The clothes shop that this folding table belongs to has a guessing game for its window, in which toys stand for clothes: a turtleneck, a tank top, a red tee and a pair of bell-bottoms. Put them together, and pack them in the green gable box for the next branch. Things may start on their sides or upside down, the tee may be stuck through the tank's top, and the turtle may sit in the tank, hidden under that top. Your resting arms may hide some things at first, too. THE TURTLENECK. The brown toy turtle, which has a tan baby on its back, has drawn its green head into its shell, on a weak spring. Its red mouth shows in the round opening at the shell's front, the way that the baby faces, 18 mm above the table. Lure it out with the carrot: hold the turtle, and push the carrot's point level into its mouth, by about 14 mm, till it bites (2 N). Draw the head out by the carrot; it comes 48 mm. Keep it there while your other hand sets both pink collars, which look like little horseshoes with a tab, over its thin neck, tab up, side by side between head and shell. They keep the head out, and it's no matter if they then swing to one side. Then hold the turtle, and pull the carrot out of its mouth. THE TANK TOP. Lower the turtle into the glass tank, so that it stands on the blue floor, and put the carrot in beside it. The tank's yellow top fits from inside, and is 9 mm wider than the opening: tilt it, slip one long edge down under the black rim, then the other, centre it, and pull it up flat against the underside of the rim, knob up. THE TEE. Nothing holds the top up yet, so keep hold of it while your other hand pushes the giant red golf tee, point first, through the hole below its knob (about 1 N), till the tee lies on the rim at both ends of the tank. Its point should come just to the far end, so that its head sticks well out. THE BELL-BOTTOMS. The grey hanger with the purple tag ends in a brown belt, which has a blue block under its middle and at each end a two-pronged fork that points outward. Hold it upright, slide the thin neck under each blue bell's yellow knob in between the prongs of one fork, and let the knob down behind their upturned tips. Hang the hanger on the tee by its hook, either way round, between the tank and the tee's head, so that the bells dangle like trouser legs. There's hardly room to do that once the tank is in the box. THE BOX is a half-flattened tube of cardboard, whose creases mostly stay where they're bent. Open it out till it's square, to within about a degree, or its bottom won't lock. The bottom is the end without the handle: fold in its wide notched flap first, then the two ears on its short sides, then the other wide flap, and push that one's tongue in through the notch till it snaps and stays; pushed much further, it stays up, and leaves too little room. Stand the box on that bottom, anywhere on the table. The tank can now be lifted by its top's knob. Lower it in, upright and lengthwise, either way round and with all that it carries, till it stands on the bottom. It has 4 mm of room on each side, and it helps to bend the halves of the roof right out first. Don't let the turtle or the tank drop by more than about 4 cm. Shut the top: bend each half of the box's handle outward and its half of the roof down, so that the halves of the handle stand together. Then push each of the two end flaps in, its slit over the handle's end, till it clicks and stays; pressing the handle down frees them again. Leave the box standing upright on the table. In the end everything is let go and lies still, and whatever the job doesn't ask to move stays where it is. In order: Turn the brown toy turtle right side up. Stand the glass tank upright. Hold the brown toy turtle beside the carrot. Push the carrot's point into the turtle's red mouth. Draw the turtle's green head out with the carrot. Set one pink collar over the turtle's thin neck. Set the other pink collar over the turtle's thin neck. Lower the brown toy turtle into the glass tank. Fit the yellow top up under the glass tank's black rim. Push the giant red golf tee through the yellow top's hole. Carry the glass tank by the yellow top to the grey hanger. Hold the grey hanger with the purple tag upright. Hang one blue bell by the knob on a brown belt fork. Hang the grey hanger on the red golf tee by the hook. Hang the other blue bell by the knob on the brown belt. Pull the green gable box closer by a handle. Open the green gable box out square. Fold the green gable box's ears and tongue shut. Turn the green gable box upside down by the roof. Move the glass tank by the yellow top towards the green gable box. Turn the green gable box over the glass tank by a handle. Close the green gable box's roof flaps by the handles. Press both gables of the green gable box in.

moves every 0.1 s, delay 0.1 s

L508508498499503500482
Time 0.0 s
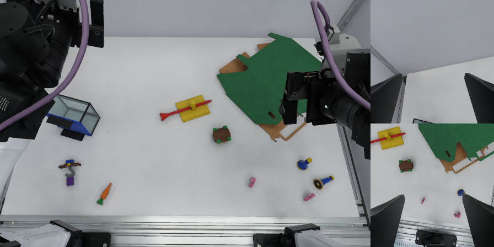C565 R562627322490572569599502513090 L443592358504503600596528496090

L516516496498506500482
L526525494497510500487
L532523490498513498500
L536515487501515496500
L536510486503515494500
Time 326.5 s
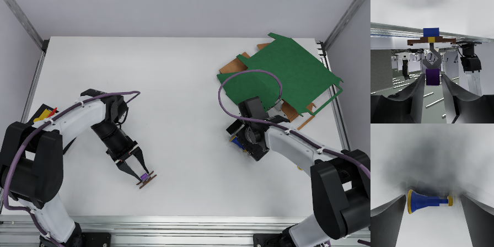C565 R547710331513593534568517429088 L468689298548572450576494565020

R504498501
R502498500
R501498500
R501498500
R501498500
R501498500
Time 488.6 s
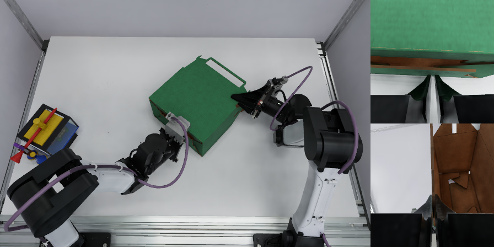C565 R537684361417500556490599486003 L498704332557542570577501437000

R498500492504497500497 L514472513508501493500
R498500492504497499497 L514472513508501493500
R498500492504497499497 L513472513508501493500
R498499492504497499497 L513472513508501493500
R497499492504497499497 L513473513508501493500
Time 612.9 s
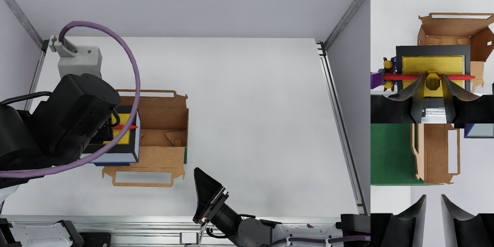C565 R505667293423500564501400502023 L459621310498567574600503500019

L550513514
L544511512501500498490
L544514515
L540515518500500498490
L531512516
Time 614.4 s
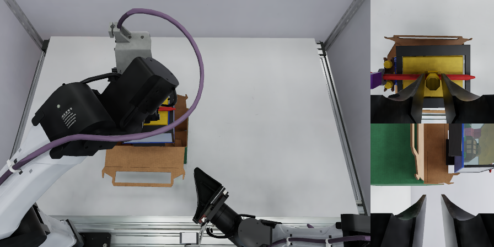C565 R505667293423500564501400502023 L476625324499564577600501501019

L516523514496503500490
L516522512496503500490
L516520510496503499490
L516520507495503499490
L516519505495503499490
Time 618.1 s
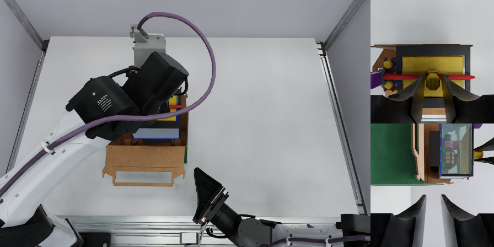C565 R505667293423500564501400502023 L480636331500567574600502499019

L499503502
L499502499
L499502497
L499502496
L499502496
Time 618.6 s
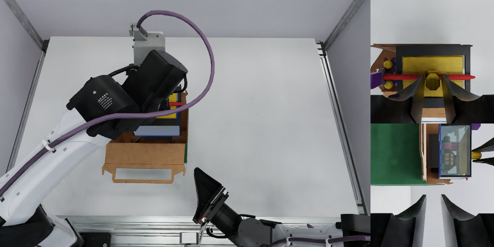C565 R505667293423500564501400502023 L480636333500567575600501499019

L499502496
L499502496
L499502496
L498502496
L498501496
L498501496
L498501496
L497501497
L497501497
L497501496
L498501496
L498501496
L498501496
L498500496
L498501496
L497501496
L497501496
L497501496
L497501496
L497501496
L497501496
L498500496
L498500496
L498500496
L497500496
L497500496
L497500496
L497500496
L497500496
L497501497
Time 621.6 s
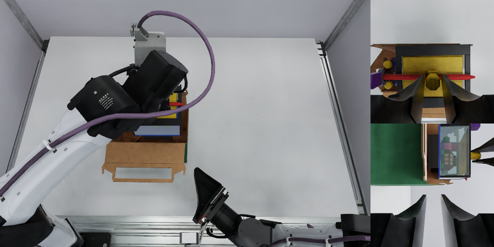C565 R505667293423500564501400502023 L481637333500567574600501499019

L497501497
L497501498
L498501499
L497501499
L498501499
L498501500
L498501500
L497501500
L498501500
L498501500
L498501499
L498501499
L498501500
L497501500
L498503503
L499505505
L499509505
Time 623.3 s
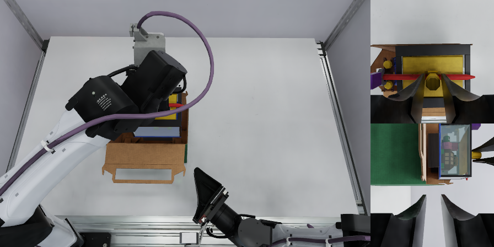C565 R505667293423500564501400502023 L481637332501567574600501498019

L500514504
L500517504
L500517503
L500511505
L502501508505499497490
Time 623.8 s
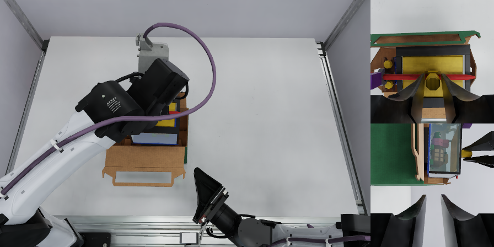C565 R505667293423500564501400502023 L479647330497572569600508496019

L504494510507498494490
L504491511508498493490
L504490511508498493490
L504491511508498494490
L504489511508498494490
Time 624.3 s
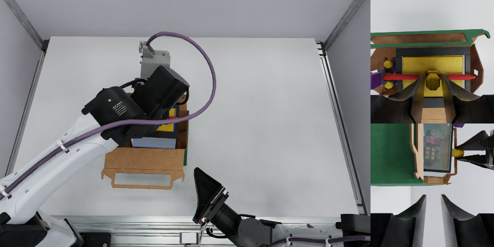C565 R505667293423500564501400502023 L479650330498572569600507495019

L504487510507497494490
L504485510507497494490
L504483510507497494490
L504484510507497494490
L504484510507497494490
L504484510507497494490
L504484510507497494490
L504484510507497494490
L503484510507497494490
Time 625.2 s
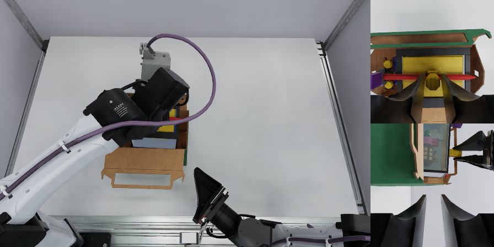C565 R505667293423500564501400502023 L480650331499572570600506495019

L502485508506498495490
L500488506505498497490
L500490505504498498490
L500492505504498498490
L500493505504498498490
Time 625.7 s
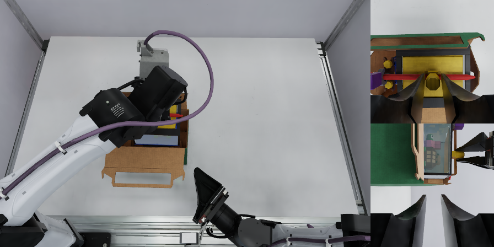C565 R505667293423500564501400502023 L480649332500570571600504496019

L500493505504498498490
L500493505503498498490
L500494504503498499490
L500494504503498499490
L500494504503498499490
L500494504503498499490
L500494504503498499490
L500494504503498499490
L500494504503498499490
L500495504503498499490
L500495504503498499490
L500495503
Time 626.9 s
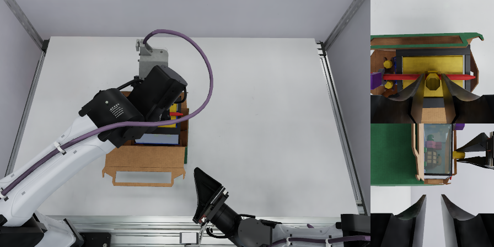C565 R505667293423500564501400502023 L480648332500569573600503497019

L500496502
L500497501
L500497501
L500497501
L500497501
L500497501
L500497501
L500497501
L500498500
L501498500
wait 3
L500505499
L501512499499499500490
L501520498
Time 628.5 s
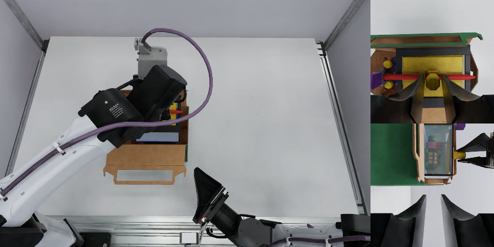C565 R505667293423500564501400502023 L480647333500567574600502498019

L500529497
L499539497498499502490
L500543497497500502490
L501544498
L502542499
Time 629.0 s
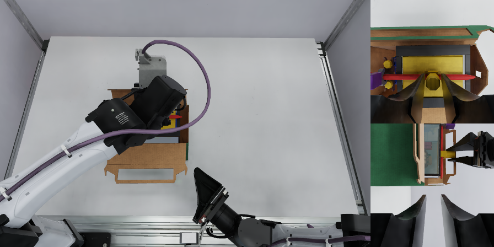C565 R505667293423500564501400501023 L479659333498568573600503500019

L502540499
L502538499
L502527499
L502524499
L501522498
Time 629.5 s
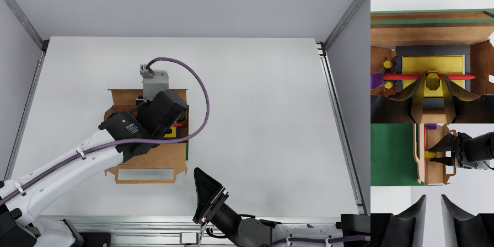C565 R505667293423500564501400501023 L480668333498568574600502500019

L501525498
L498527496
L498525496
L498524496
L499522496
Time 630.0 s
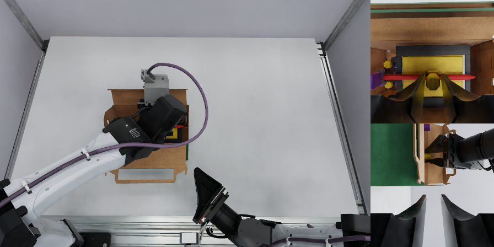C565 R505667293423500564501400501023 L480673333499567574600501500019

L498522496
L498523495497501502490
L498524495497501502490
L498522495497501503490
L497519495497501503490
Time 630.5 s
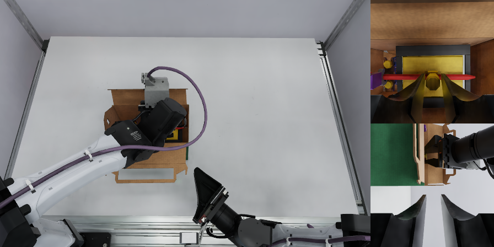C565 R505667293423500564501400501023 L480676333500566575600500500019

L497517496497500503490
L497517496497500503490
L497517495497500503490
L497517495497501503490
L497517495497501503490
L496517495497501503490
L496517495496501503490
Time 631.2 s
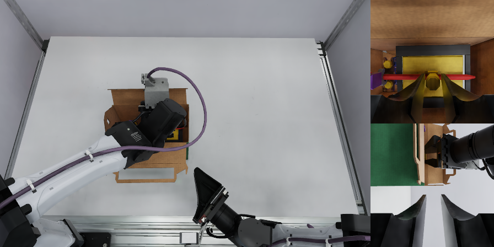C565 R505667293423500564501400501023 L481676334500566575600500501019

L496517495496501504490
L496516495496501504490
L497516494496501504490
L497516495496501503490
L497516495496501504490
L496516495496501504490
L497516494496501503490
L496516495496501503490
L496516495496501504490
L497516495496501504490
L497516494496501503490
L497516495496501503490
L496516495496501504490
L497516494496501504490
L497516494496501503490
L497516495496501504490
L496516495496501504490
L496516495496501504490
L496516495496501503490
L497516495496501504490
L497516494496501504490
L497516494496501504490
L496516495496501504490
L496519494496501504490
L495521493496501503490
L494523493496501503490
L493525492496501504490
L494521492496501503490
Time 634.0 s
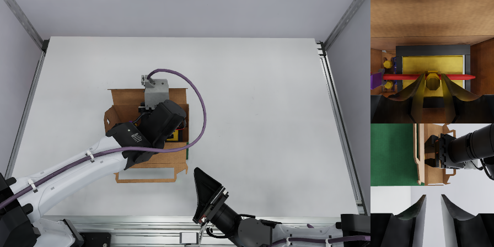C565 R505667293423500564501400501023 L480678333500566575600500501019

L496517493497501503490
L496516494497501503490
L496516494497501503490
L496516494497501503490
L496516494497501503490
L496516494497501503490
L496515494497501503490
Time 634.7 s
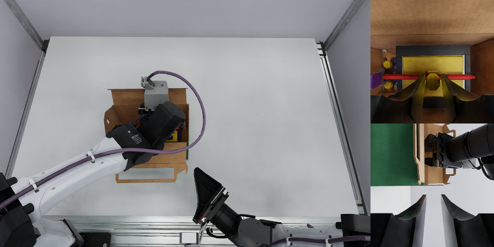C565 R505667293423500564501400501023 L480678333500565576600500501019

L496515493496501503490
L496515493495501504490
L497515493495501504490
L497515493495501504490
L497515493495501504490
L497515493495501504490
L497515493495501504490
L497514493495501504490
L497514493495501504490
L497514493495501504490
L497511493495501503521
L497509493495501503521
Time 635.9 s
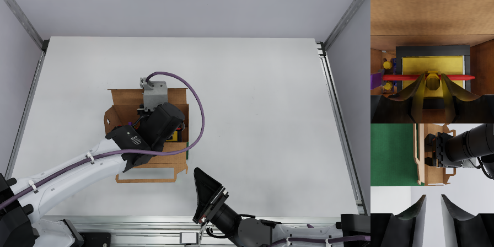C565 R505667293423500564501400501023 L480678333500565576600499501020

L497506493495501503520
L497504493495501503500
L497504493495502503500
L497504493495502503500
L497504493495502503500
L497504493495502503500
L497505493495502503500
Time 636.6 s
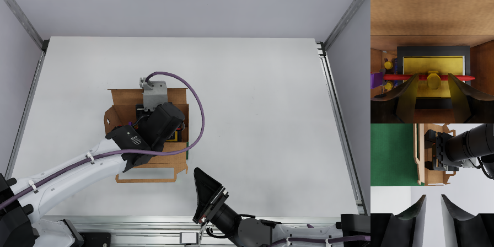C565 R505667293423500564501400501023 L479678333499565576600500502039

L498504493495502503500
L499503495496502502500
L501501496497502501500
L502501496497502501500
L502501497497501501500
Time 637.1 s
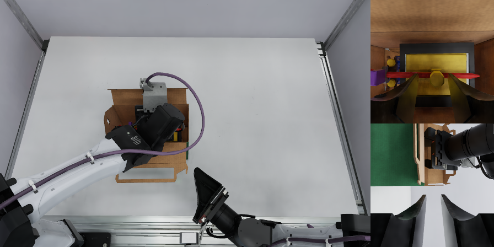C565 R505667293423500564501400501023 L478679332498566575600502502039

L502501497497501501500
L502502497497502501500
L501503497497501501500
L501504497497501501500
L501504496497501501500
L501504497497501501500
L501503497497501501500
R501499494500499497510 L501493494
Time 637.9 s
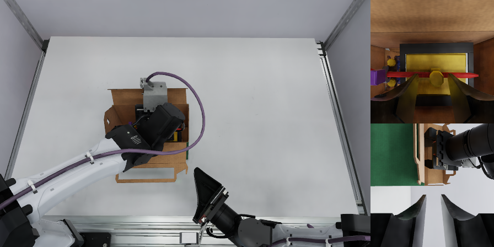C565 R505667293423500564501400501023 L479678332498566575600502501039

R502498488501498494510 L500483491498501500500
R503496477502496488507 L499470488
R504497469503495482500 L495462485500500500500
R503503468504495477500 L482460483
R503507471504496474500 L469465482500500501500
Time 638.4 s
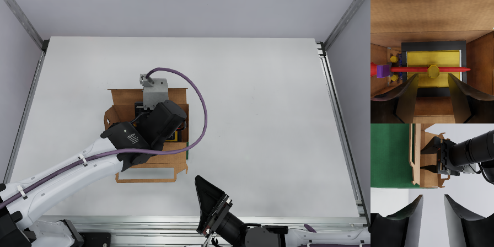C565 R505661283418502557497400500033 L480668330500565576600500500039

R503514478505498474500 L464475483
R497520487504496478500 L458483485498501503500
R491522495504494484500 L453493485497501505500
R484520499502491489500 L449501484495503506500
R484513498501491493500 L462507485494504506500
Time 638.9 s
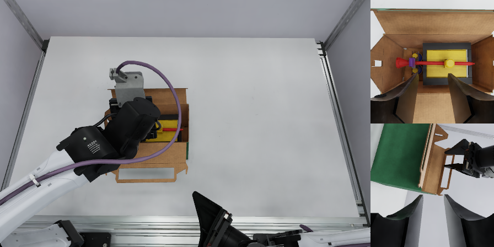C565 R504666278416517552477403496033 L465656325499561579600498503039

R480510501500489499500 L465507485494505506500
R476507504498488506500 L466507485494506506500
R472509509497487509500 L459507483493506506500
R479508504498488508500 L467507485494505504500
R483503498499488508500 L468506484495506503500
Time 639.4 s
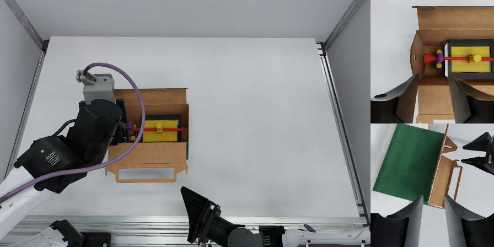C565 R496674283414522545474404497033 L450652322498560580600499503039

R485493495499489511500 L468510484495507504500
R485496498499490510500 L461512483495506504500
R490501500499492506500 L470511486495506504500
R495498499500494505500 L475513486497506502500
R498495495500495505500 L479518488498506502500
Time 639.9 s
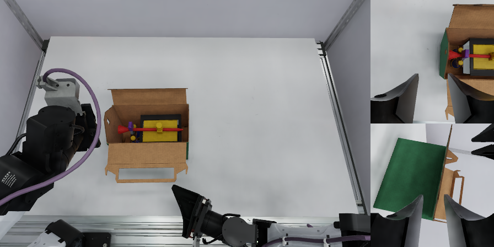C565 R491674283409516537482402497033 L436649318497558582600500504039

R500497495501496503500 L478522489499505501500
R501501497 L480514493501504500500
R502504497 L489508497502505499500
R502505498 L494508500502506499500
R503505498 L497510501501506499500
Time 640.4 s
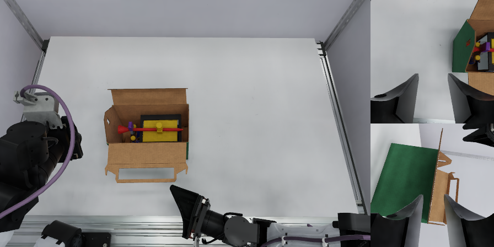C565 R491672282407512535485401497033 L426653313494556583600501506039

R503506498 L498511501501505499500
R503506498 L499508502501505499500
R503506498 L499508502501505499500
R503506498 L498508503501504499500
R503506498 L499508502501504499500
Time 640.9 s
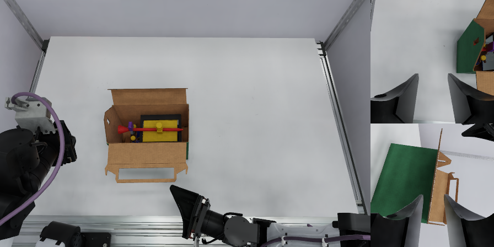C565 R491672282407512535485401497033 L422654312493553584600501507039

R502505499 L502507503500505499500
R502504499 L505506504500505499500
R502504499 L506506505499505499500
R502504499 L506507504499505499500
R502504499 L506508504498505499500
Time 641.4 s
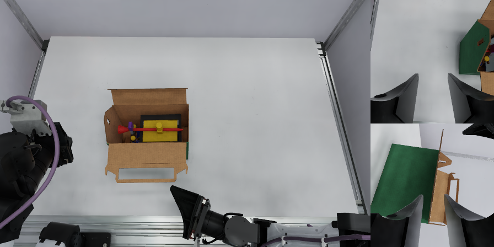C565 R491672282407513535485401497033 L421654312494552585600501507039

R502504499 L506507504498504499500
R502504499 L506508504498504499500
R502504499 L506507504499504499500
R502504499 L506507504499504499500
R502504499 L506507504499504499500
R502504499 L506507504498504499500
R502504499 L506507504498504499500
R502504499 L506507504498504499500
R502504499 L506507504499504499500
R502503500 L506506503499504499500
R501502500 L505506503499504499500
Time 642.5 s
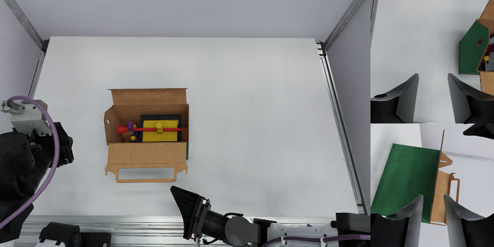C565 R491673282407513534484401496033 L421654312495552585600501506039

L505505503499503499500
L504505503499503499500
L504505503
L504505503
L503505503
L503505503
L503505503
L503505503
L503505502
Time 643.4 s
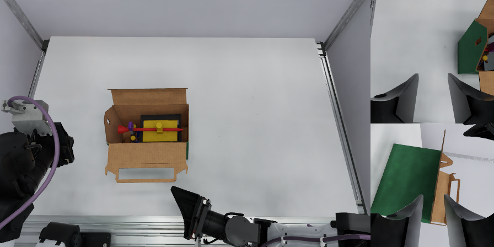C565 R491673282407513534484401496033 L422654312496552585600501505039

L503504502
L502503501
L502502502
L501502501
L501502501
